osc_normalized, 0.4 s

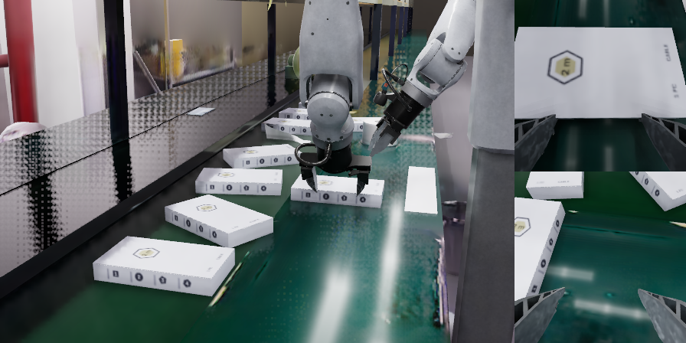R 248 -224 74, 56 7 -82, 13 -99 0, 72. L 301 -12 26, 1 -49 -87, -100 -2 0, 83. Camera 154 1113 397, 26 -92 -28, -96 -27 0

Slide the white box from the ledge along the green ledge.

[-0.087, -0.092, -0.015, 0.007, -0.028, 0.000, -0.75, -0.003, -0.114, -0.004, 0.006, -0.008, -0.010, -1.00]
